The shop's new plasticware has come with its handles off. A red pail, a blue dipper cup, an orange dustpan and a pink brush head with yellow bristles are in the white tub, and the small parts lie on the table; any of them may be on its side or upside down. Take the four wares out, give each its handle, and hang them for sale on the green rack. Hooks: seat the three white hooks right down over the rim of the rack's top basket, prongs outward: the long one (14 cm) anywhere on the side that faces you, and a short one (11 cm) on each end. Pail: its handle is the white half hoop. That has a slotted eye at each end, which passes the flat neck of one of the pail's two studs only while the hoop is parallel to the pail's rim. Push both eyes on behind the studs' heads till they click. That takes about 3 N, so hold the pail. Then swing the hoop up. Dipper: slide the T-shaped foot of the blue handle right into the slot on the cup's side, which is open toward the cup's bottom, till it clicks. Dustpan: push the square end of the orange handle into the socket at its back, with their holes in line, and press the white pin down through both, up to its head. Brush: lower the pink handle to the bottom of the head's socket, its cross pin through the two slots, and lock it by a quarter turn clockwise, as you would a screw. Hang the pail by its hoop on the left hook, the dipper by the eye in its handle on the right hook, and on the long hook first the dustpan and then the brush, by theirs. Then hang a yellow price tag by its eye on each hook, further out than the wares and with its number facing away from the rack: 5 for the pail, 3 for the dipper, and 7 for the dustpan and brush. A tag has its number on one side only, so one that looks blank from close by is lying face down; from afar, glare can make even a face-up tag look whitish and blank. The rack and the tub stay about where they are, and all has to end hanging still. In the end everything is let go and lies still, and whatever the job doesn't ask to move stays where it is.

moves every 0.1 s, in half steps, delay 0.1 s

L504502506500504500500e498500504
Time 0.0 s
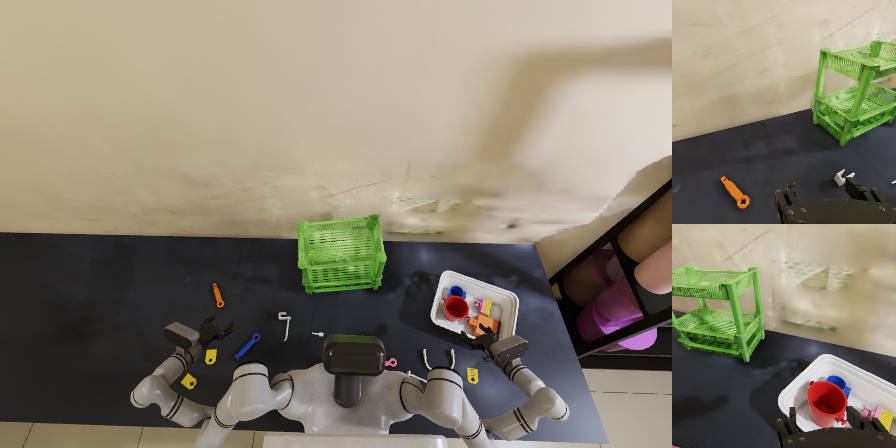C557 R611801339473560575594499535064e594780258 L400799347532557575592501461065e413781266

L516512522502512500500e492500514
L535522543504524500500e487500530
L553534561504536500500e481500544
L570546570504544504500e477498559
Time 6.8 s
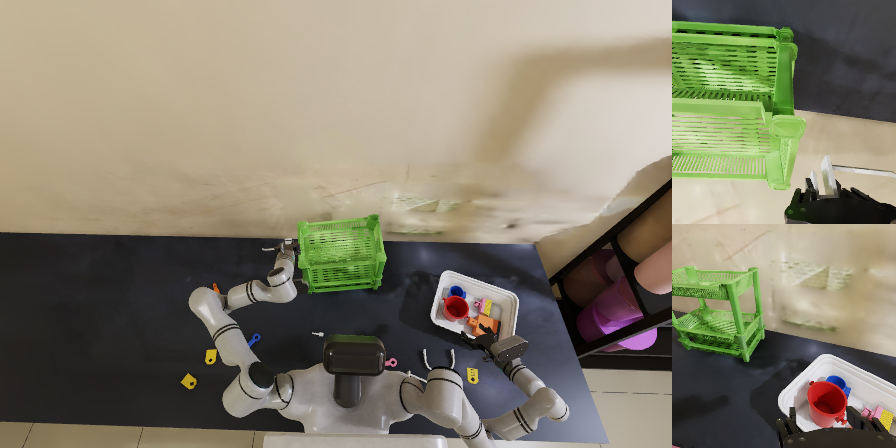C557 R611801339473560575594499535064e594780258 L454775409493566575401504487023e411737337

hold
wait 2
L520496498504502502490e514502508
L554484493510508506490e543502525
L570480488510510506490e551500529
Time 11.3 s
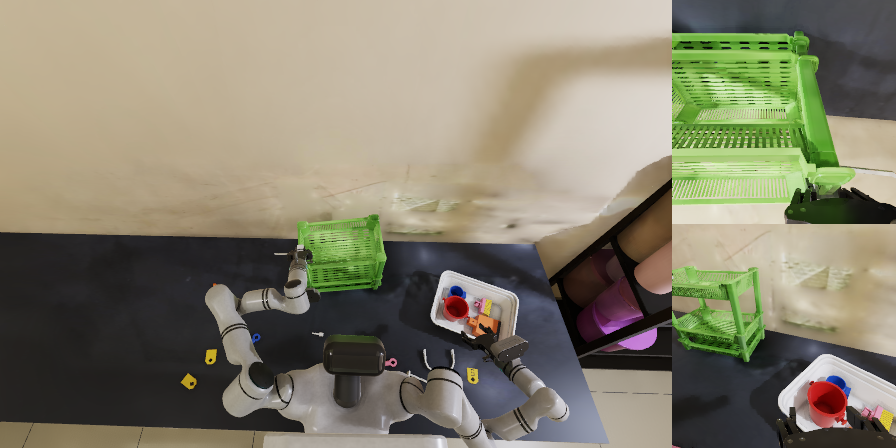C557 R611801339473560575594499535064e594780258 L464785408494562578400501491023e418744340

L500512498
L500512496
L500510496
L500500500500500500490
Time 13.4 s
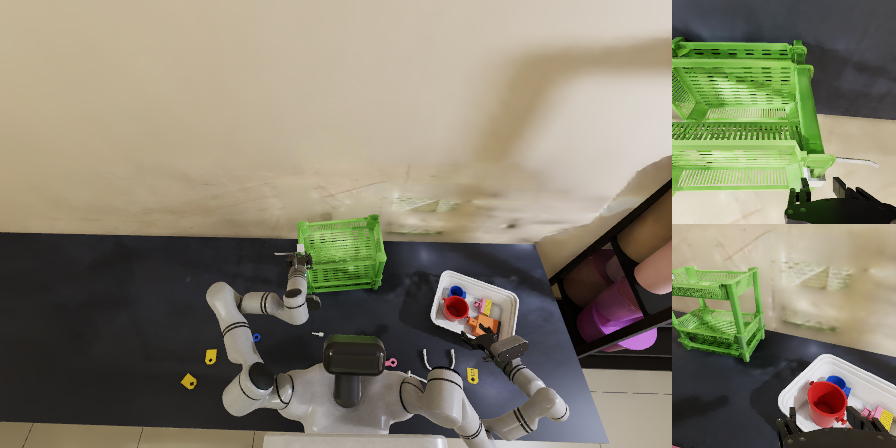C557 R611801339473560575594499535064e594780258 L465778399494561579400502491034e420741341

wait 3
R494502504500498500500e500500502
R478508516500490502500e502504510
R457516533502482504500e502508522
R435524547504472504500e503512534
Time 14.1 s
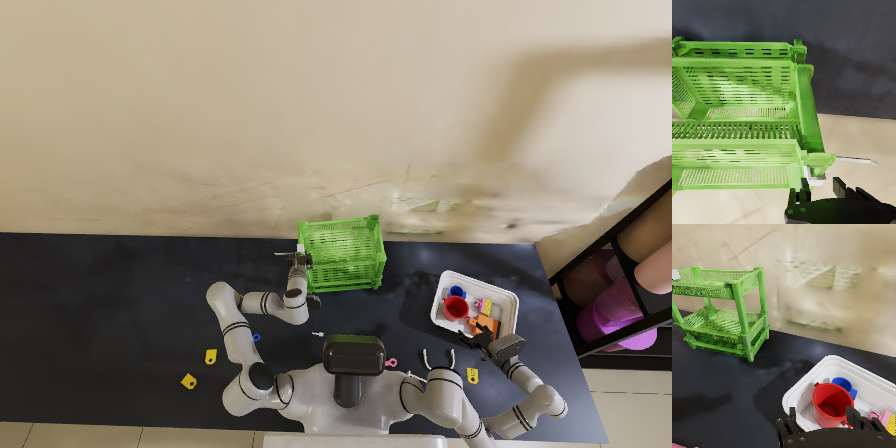C557 R608802341469560574592499539064e594780259 L465778399494561579400502491034e420741341

R411532558504464506500e503514542
R391534562504458506500e503514552
R371536561506450504500e501514560
R353538555506444504500e500512566
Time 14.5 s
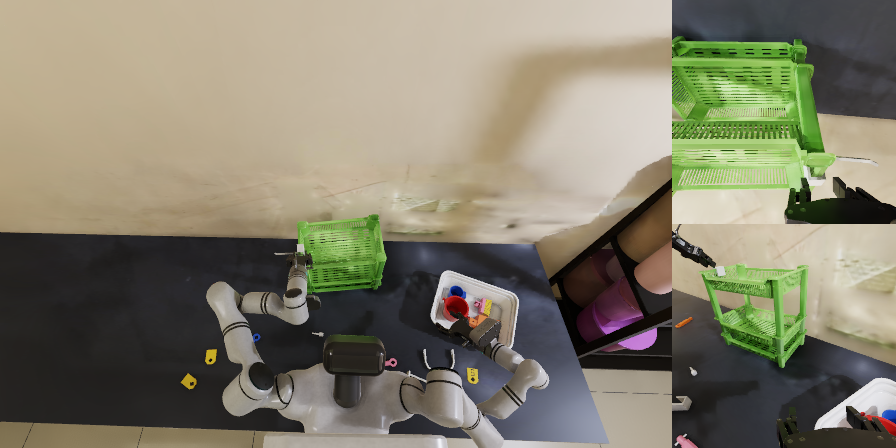C557 R588809352448557563577501563064e595782268 L465778399494561579400502491034e420741341

R341540542506440502500e498510572
R335542526506438500500e494508574
R332544508506434496500e490506576
R340544490508432494500e486502578
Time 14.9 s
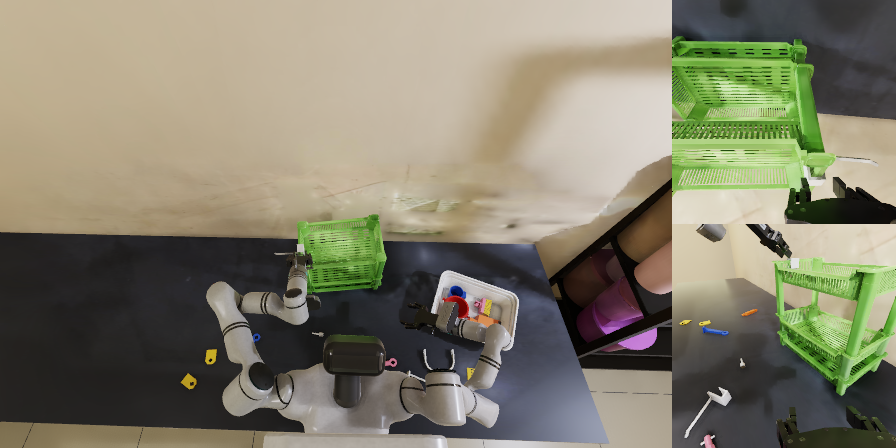C557 R559817358427555541548498588064e594784280 L465778399494561579400502491034e420741341

R351546473510432492500e484498576
R367552457510434488500e480496572
R387554447512436486500e478492569
R411554442512438486500e475490565
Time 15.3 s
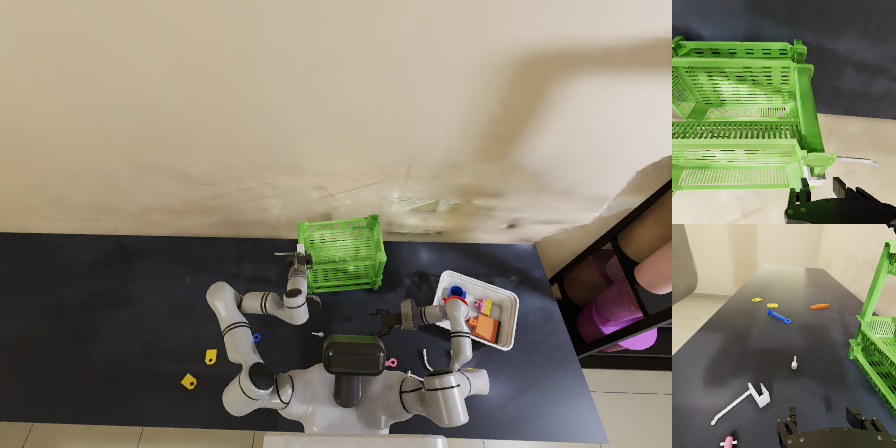C557 R526829350420560501494490599064e591784297 L465778399494561579400502491034e420741341

R433552442510442486500e475488561
R453548447510448486500e477488553
R469544455510456486500e479488542
R483538464510466488500e483490532
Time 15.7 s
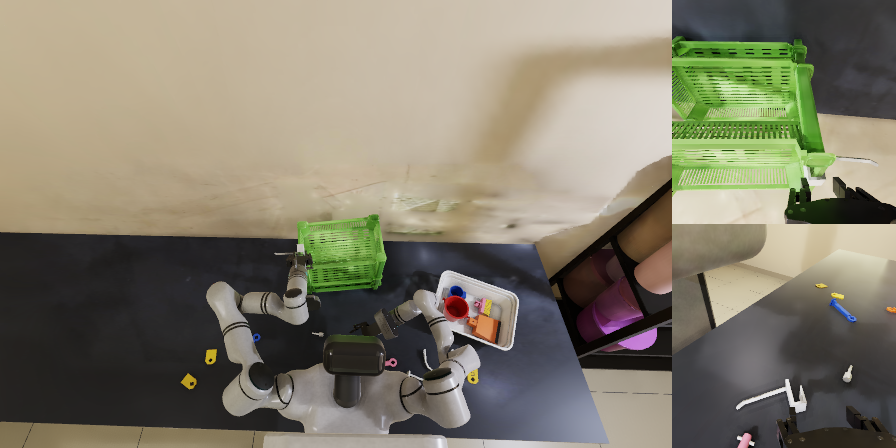C557 R514840338432569475454486588064e586781308 L465778399494561579400502491034e420741341

R491528474508474492500e487492522
R496516486504486494500e490496514
R496506496502494498500e494498508
hold
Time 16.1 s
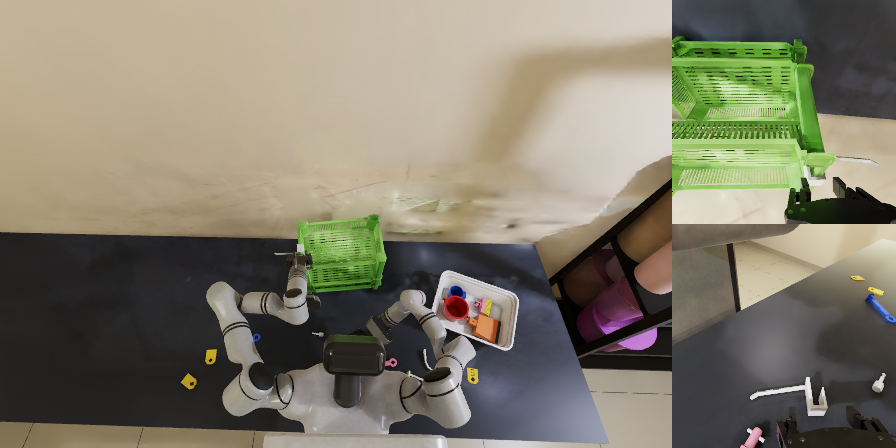C557 R512845333440573468440486579064e584780313 L465778399494561579400502491034e420741341

hold
hold
hold
R492508498500500500481
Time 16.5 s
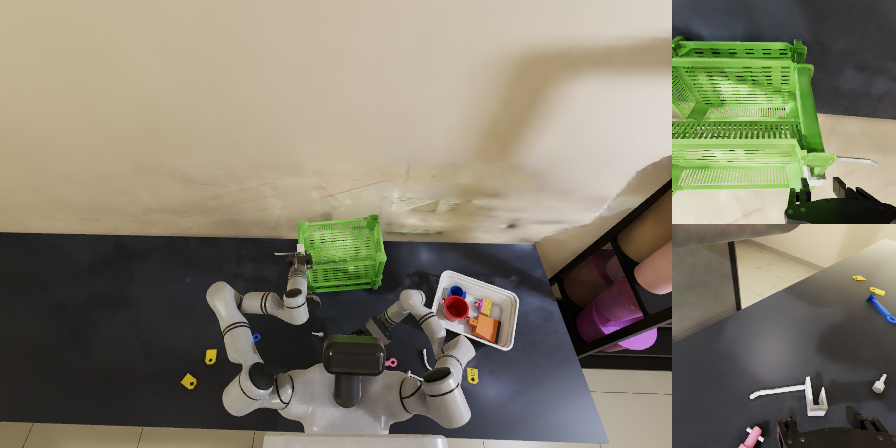C557 R512845333440574468440485579064e584780313 L465778399494561579400502491034e420741341

R486518494500500500481
R484522492500500502487
R488516494
R488518492
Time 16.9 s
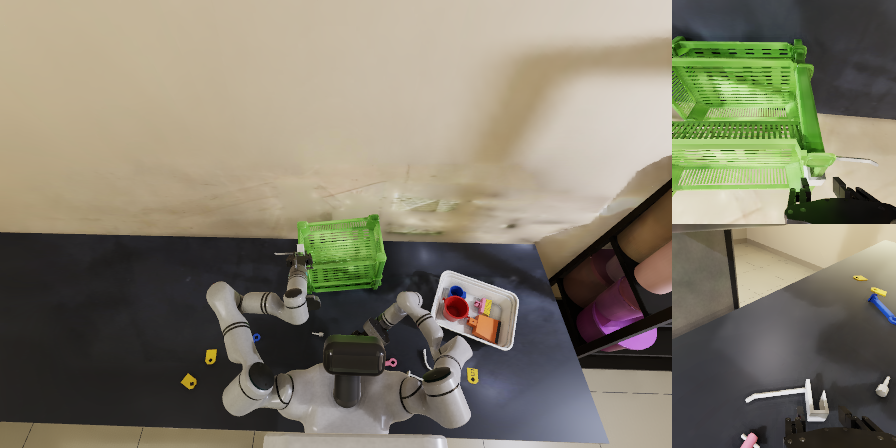C557 R510848332440573468440485578046e582781312 L465778399494561579400502491034e420741341

R486520490
R484522488
R486520490
R488516492e500498504
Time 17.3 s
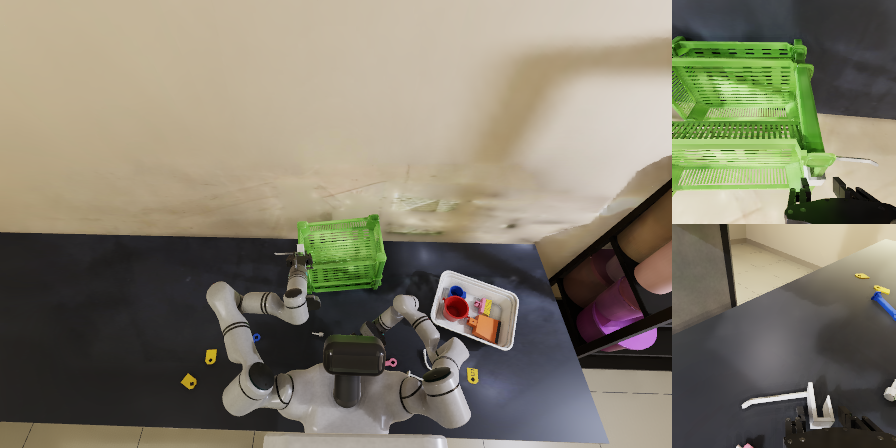C557 R507852331440573468440485578046e580782312 L465778399494561579400502491034e420741341

R492512494e504494506
R498506502500500498486
R500504502500500498486
R500502500500500500486
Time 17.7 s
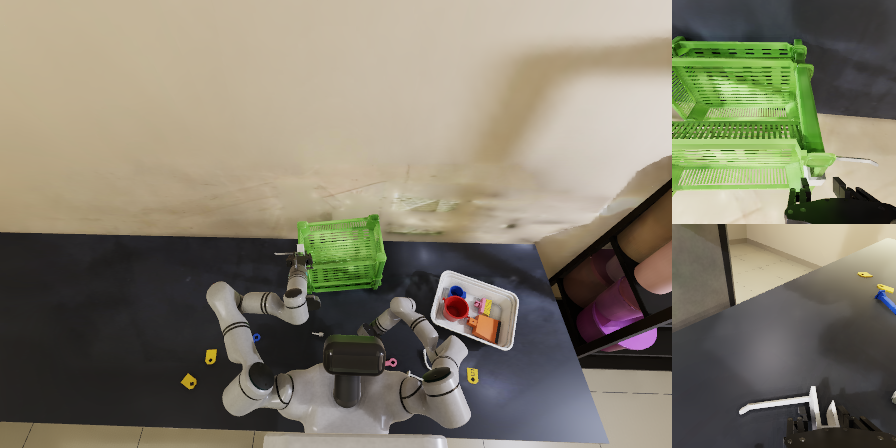C557 R505854330440573467440485578037e580782312 L465778399494561579400502491034e420741341

R500502498500502500493
R500502500500502500469
R502502500500500500472
R502502500500500500478
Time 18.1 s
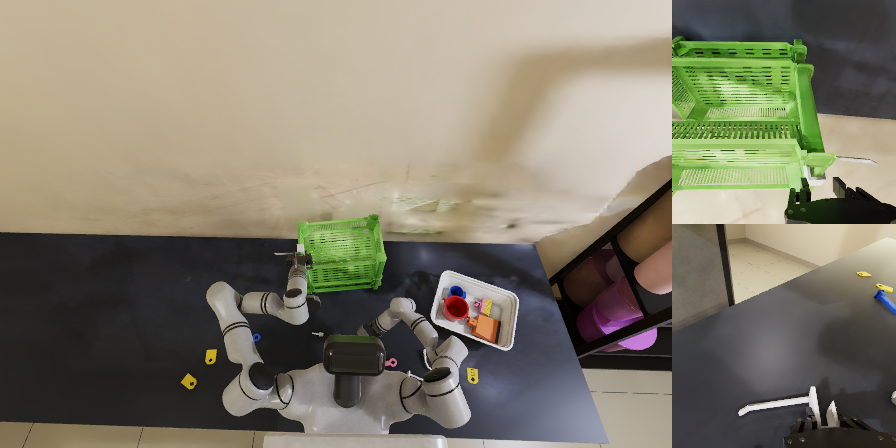C557 R505854330440573468440485579023e580782312 L465778399494561579400502491034e420741341

R502502500500500498478
R502502500500500498478
R502486500
R502472500
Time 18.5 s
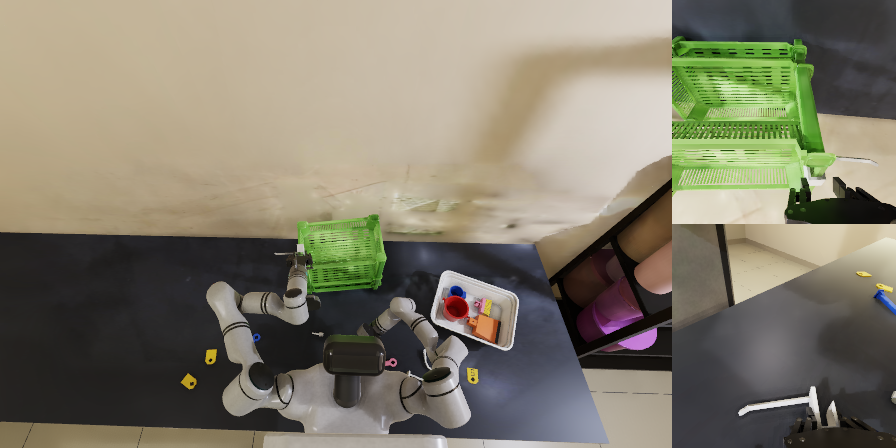C557 R505854330440573468440485579023e580782312 L465778399494561579400502491034e420741341

R504452500
R504440502e530480511
R504434502e530478513
R508434504
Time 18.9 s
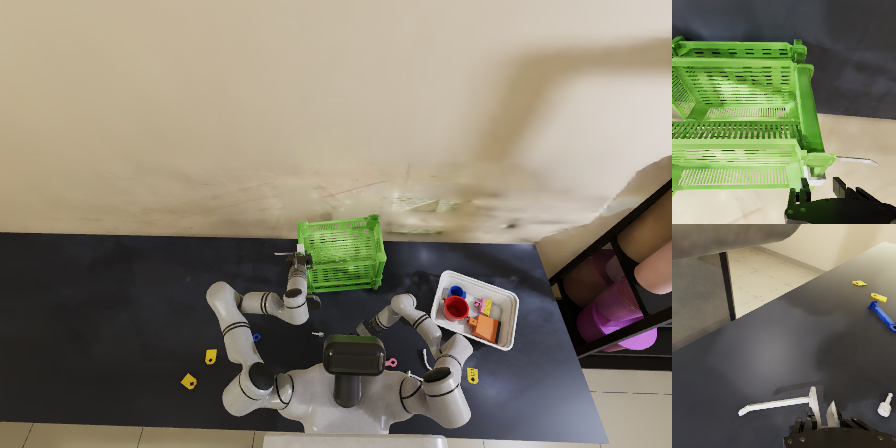C557 R504844329440573468440486579023e584780313 L465778399494561579400502491034e420741341

R506462502
R506490502
R504500500
R504500500
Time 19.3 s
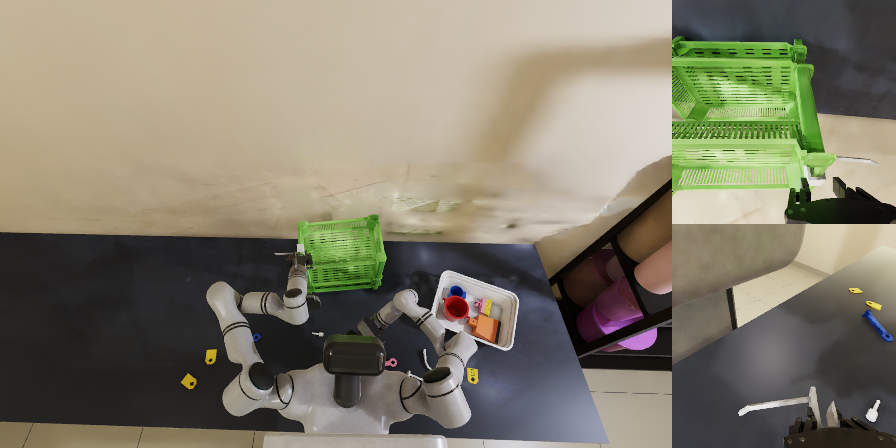C557 R504837330440573468440485579023e586778315 L465778399494561579400502491034e420741341

R504502500
R504502500
R504502500
R504502502
R504502502
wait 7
R514498516508496498490e506494502
R549488557534486493490e522478511
R595470614564474483490e542458521
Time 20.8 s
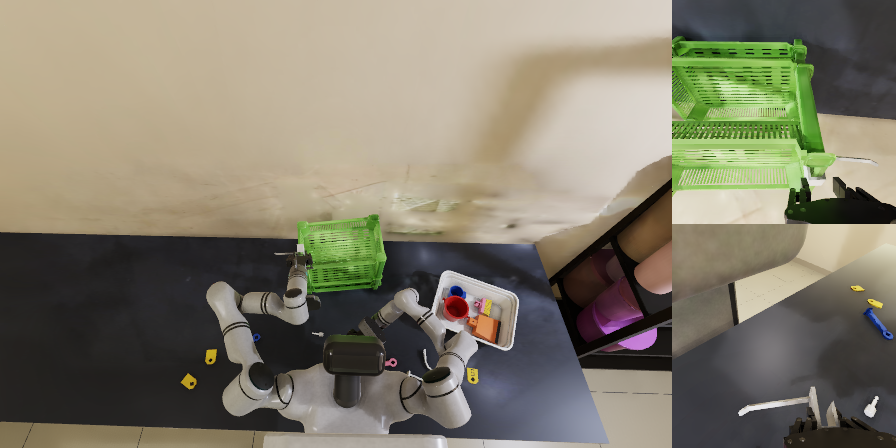C557 R507837333442576470437481576023e588776316 L465778399494561579400502491034e420741341

R636440663587464470490e557436527
R660398692603458458490e563418529
R667354698609456446490e563406525
R656316682605460438490e554402519
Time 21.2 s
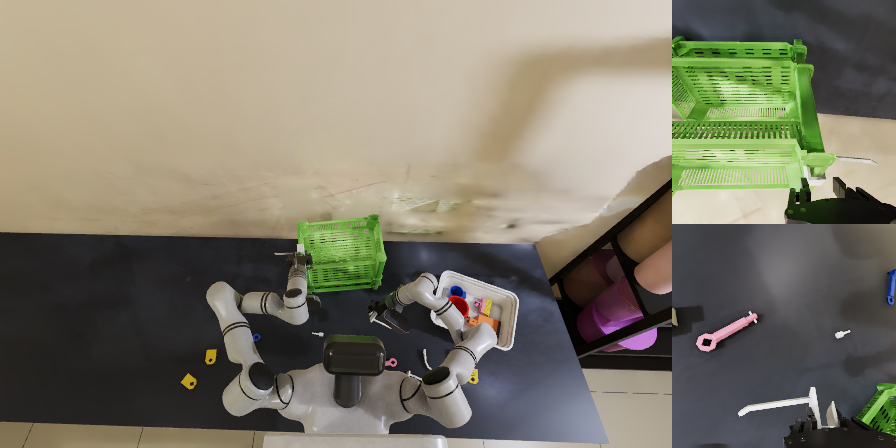C557 R530825361460591506417461541023e597766320 L465778399494561579400502491034e420741341

R631300647593468440490e544410511
R596322602573478450490e532426503
R557384553543488469490e520454500
R522452519516496488490e508480500
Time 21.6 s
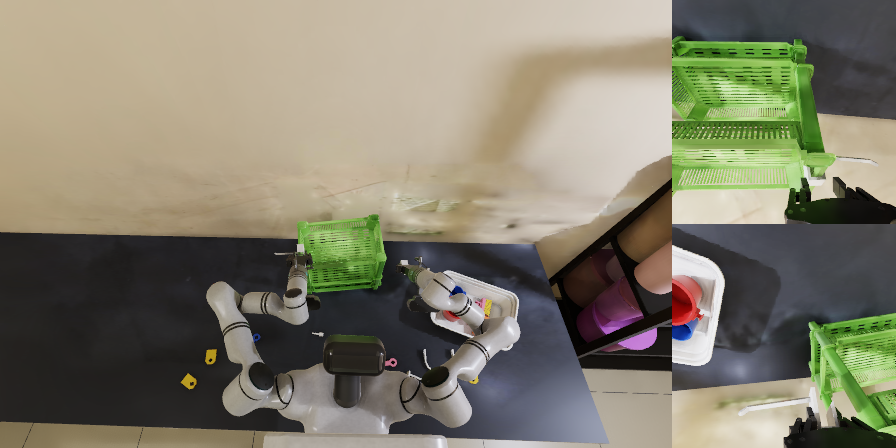C557 R556787392489580559401487499023e606748322 L465778399494561579400502491034e420741341

R504490502
R500500500
hold
hold
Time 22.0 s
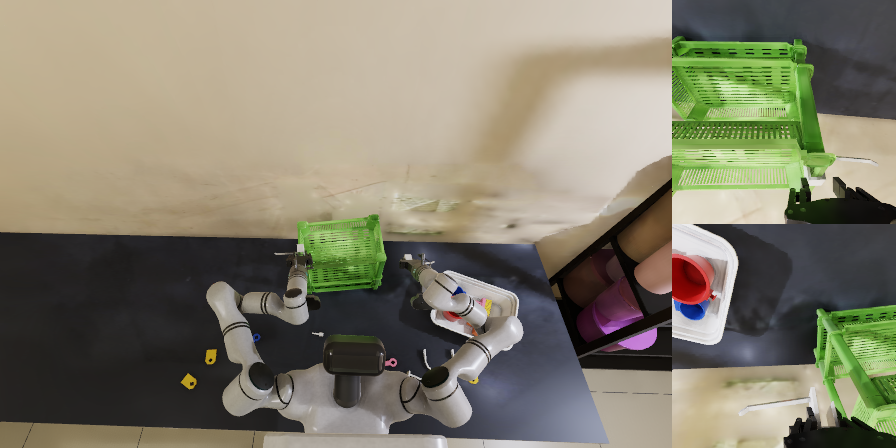C557 R559781394492576564400492497023e607746322 L465778399494561579400502491034e420741341

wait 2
R488496514502498500490e490500510
R461482549508498500490e463498537
R424466586514498498490e427494566
R400458596516494494490e404488576
R400458582516492490490e403484564
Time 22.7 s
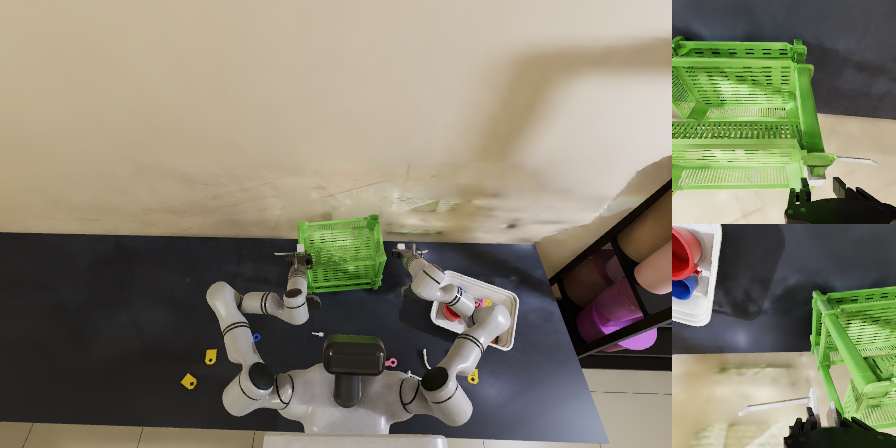C557 R551777406494573569400495496023e598745330 L465778399494561579400502491034e420741341

R425472552512494492490e429488542
R460488519506498498490e466496517
R488498502
hold
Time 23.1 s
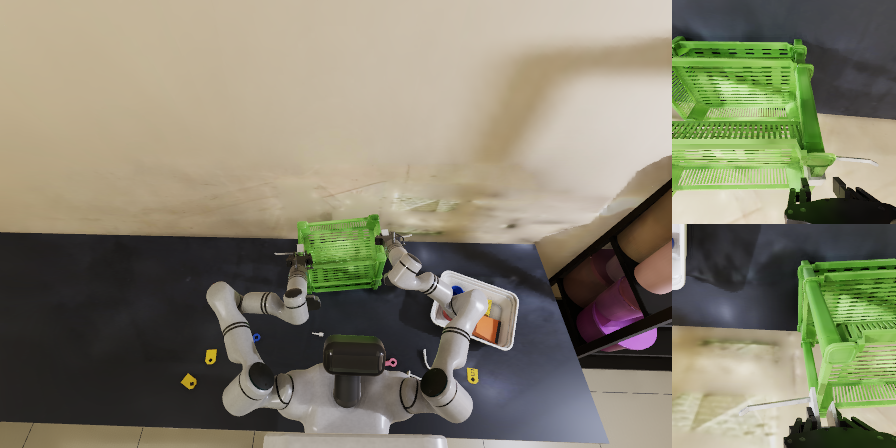C557 R540773415495568573400500493023e586743338 L465778399494561579400502491034e420741341

hold
hold
R498504498
R500506496498498500490
R502510496
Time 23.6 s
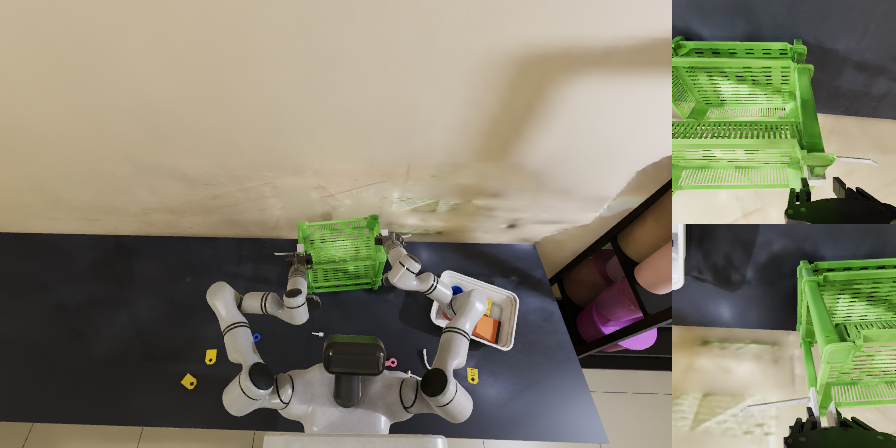C557 R539773415495568573400500493023e586743338 L465778399494561579400502491034e420741341

R502510496
R502510498
R502508498
R500508498
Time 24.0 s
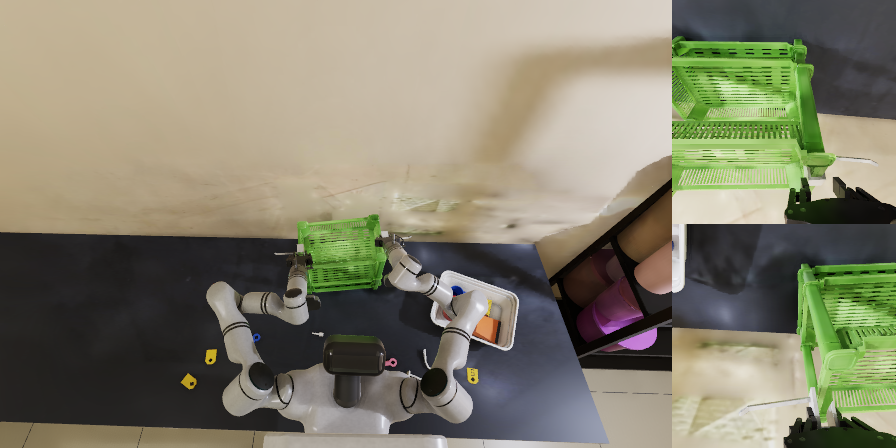C557 R540774414494569573400500493023e587744338 L465778399494561579400502491034e420741341

R498510500
R498512500
R498510500
R498510500
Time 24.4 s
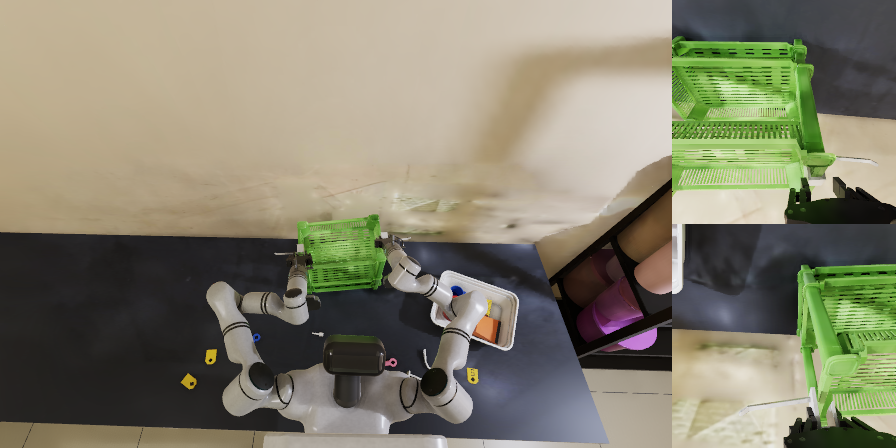C557 R540776414494569573400500493023e587745337 L465778399494561579400502491034e420741341

R498510500
R498512500
R498512500
R498512498
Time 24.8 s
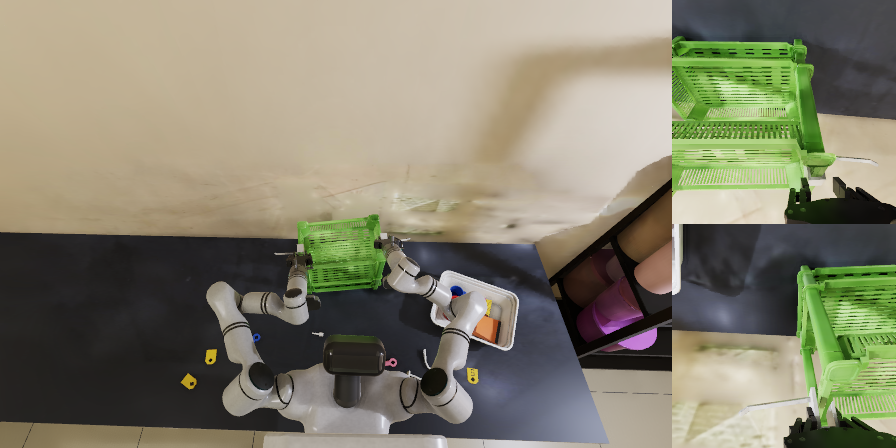C557 R539778414495569573400500493023e586746337 L465778399494561579400502491034e420741341

R498506498
R498506500
R498510500
R498512500
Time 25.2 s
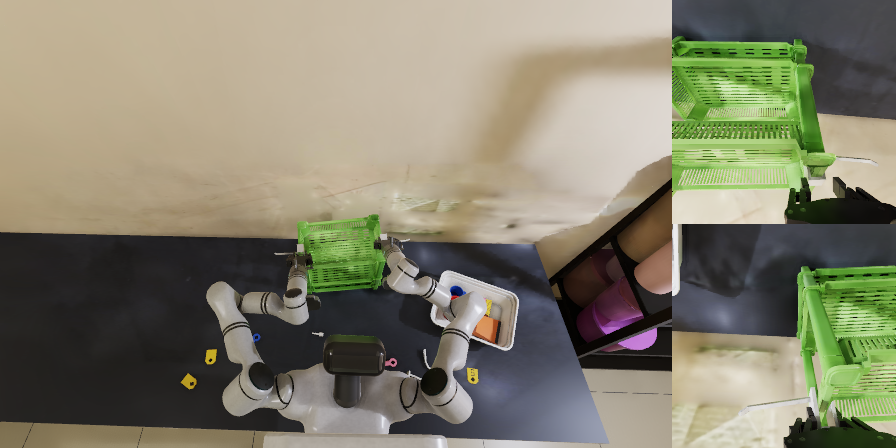C557 R539779414495569573400500493023e586747337 L465778399494561579400502491034e420741341

R498512498
R498508500
R498510500
R500510500
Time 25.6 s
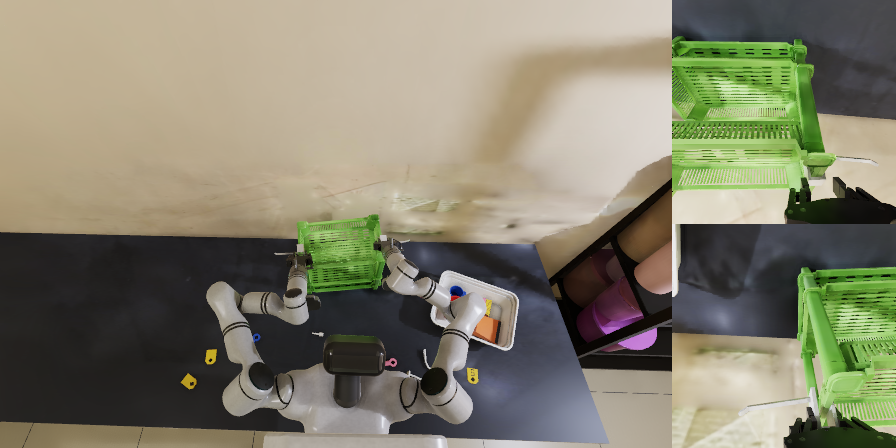C557 R539780414495569573400500493023e587748336 L465778399494561579400502491034e420741341

R500512498
R500512500
R500512500
R500510500
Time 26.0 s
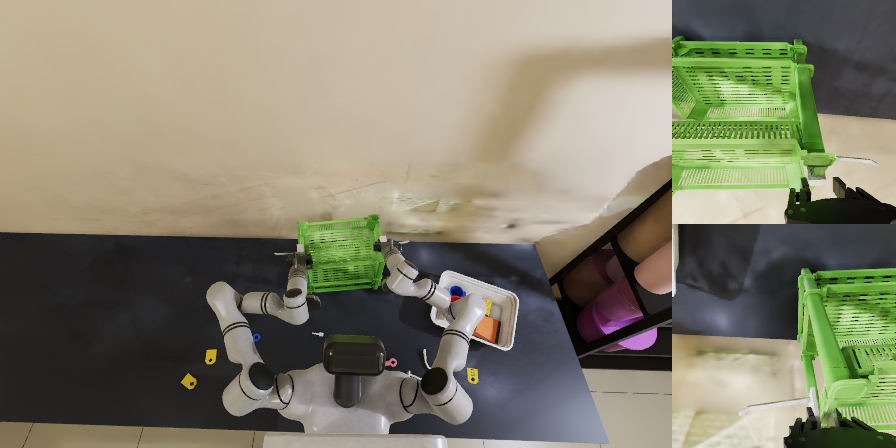C557 R539782414494569573400500493023e587749336 L465778399494561579400502491034e420741341

R500510500
R500512500
R500512500
R500510498
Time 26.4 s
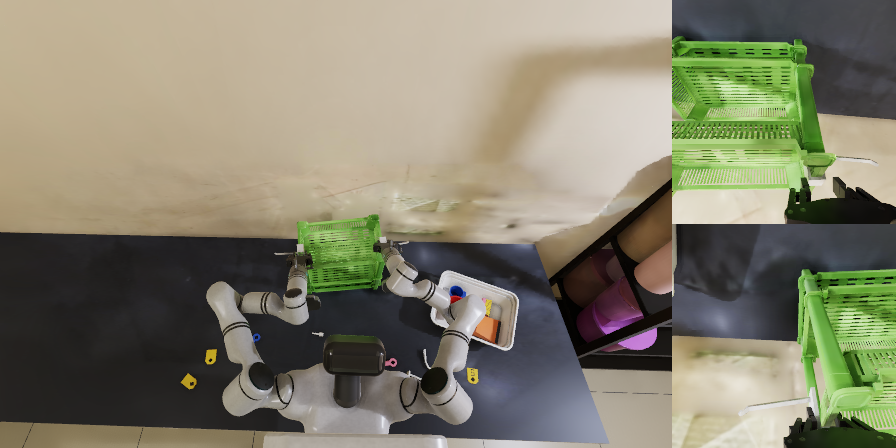C557 R539784414494569573400500493023e587750335 L465778399494561579400502491034e420741341

R500510500
R500508500
R500508500
R500510500
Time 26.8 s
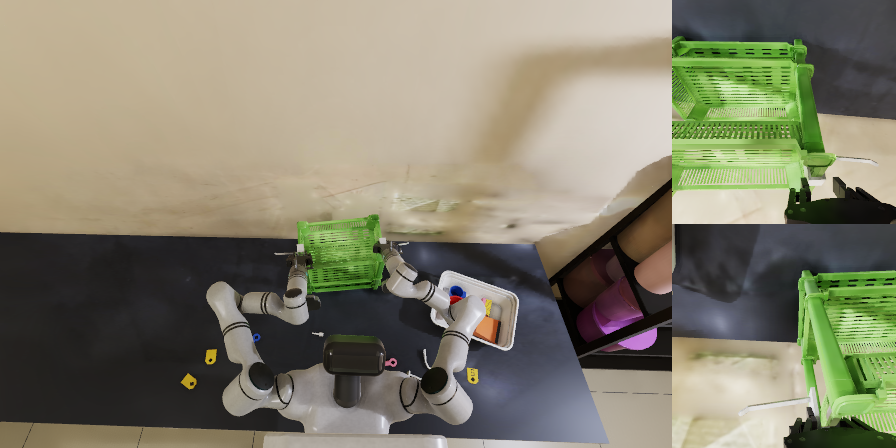C557 R539785414494569573400500493023e587751335 L465778399494561579400502491034e420741341

R500510500
R500512498
R502512496
R500500500500500500490
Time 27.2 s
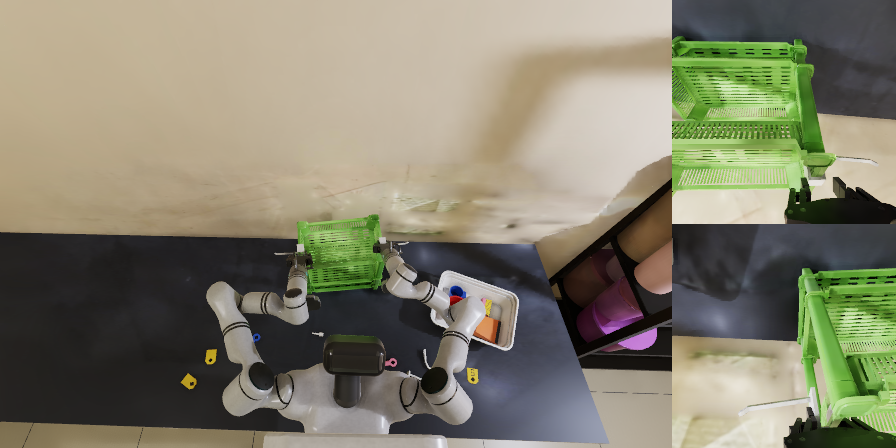C557 R539786415494568573400500492023e587751335 L465778399494561579400502491034e420741341

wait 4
R500502500500500500514
R500502500500500500513
R500502500500500500511
hold
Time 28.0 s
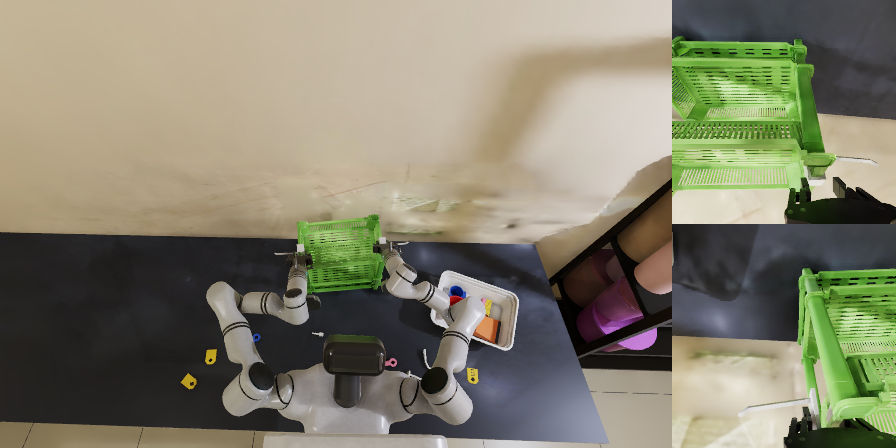C557 R539786415494568573400500493033e587751335 L465778399494561579400502491034e420741341

hold
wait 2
R504480480
R503462458
R505458460
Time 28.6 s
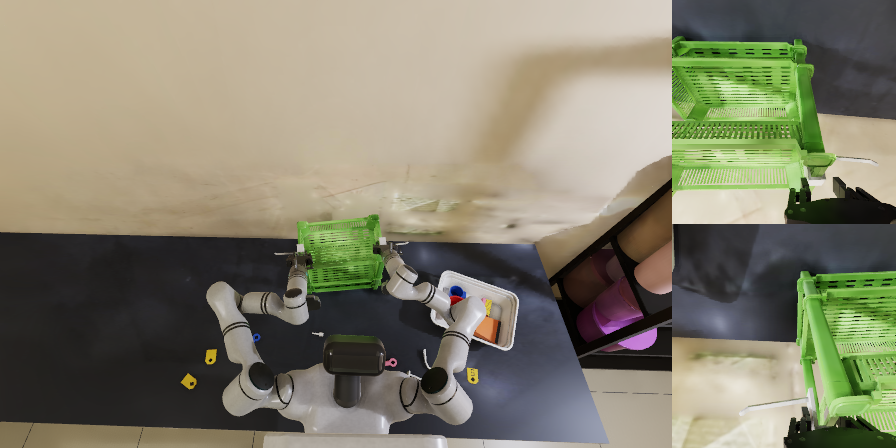C557 R539784412494568573400499493034e588751335 L465778399494561579400502491034e420741341

R505464468
R504480484
R502492496
hold
